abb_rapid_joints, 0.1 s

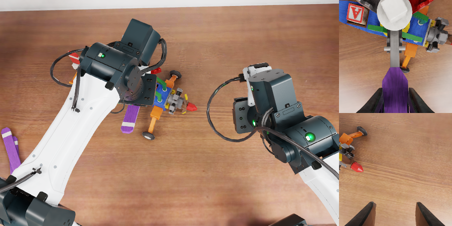R joints 22 66 65 -51 8 11, 292 -154 245, 60 10 -79, 15 -99 -1, 39. L joints -28 98 99 -76 -6 -18, 329 94 232, 26 -3 -97, -16 -99 -1, 25. Camera 24 20 904, 36 0 -93, -3 -100 -1
T_ROB_R: MoveAbsJ [22.4,66.4,64.8,-51.5,8.2,11.1], vmax, fine, tool0;
T_ROB_R: g_MoveTo 39.1;
T_ROB_L: MoveAbsJ [-27.9,98.1,98.8,-76.2,-5.6,-17.8], vmax, fine, tool0;
T_ROB_L: g_MoveTo 24.7;

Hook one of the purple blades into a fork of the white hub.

T_ROB_R: g_MoveTo 39.8;
T_ROB_L: MoveAbsJ [-27.9,96.2,96.0,-73.6,-5.7,-17.2], vmax, fine, tool0;
T_ROB_L: g_MoveTo 0.0;
